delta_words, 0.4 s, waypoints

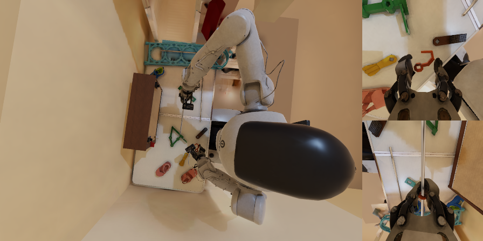R 22 991 178, -12 91 -40, -99 -9 10, 7. L 121 1113 -170, -16 88 44, 78 -17 60, 52. Camera 1189, 0 100 4, 100 0 0

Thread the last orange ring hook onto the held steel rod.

R right 0 tipaway 0 close 7 L left 33 up 18 tipaway 12 ccw 9 tipright 8 close 5
